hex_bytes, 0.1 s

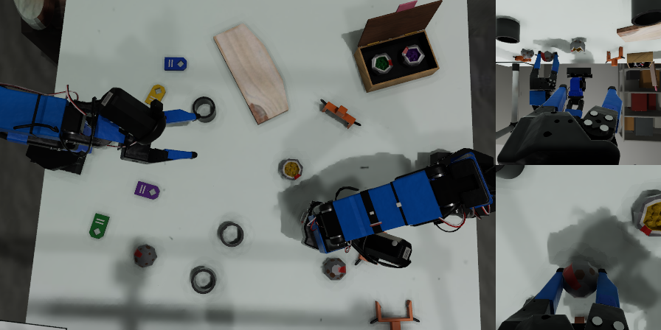R 110 689 18, -3 100 -2, 37 2 93, 35. L -87 599 132, 89 44 -13, 13 1 99, 49. Camera 722, 0 99 16, 100 0 0

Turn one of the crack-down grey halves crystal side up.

8037FF81F7EC7E8804FFF800800800800800800906
